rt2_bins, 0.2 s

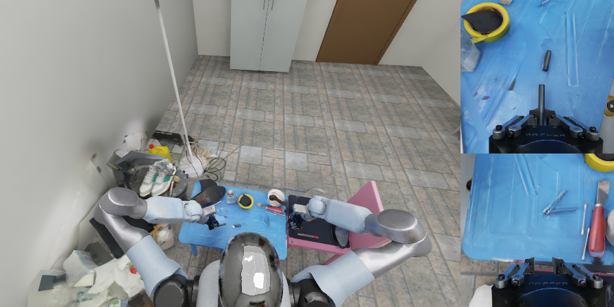R 364 -298 76, 3 25 -97, 100 -8 1, 28. L 363 103 47, 10 -40 -91, -97 -24 0, 11. Camera -46 48 1253, 62 0 -79, 2 -100 2

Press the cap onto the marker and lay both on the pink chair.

0 129 153 128 130 129 130 184 130 130 129 128 129 122 255
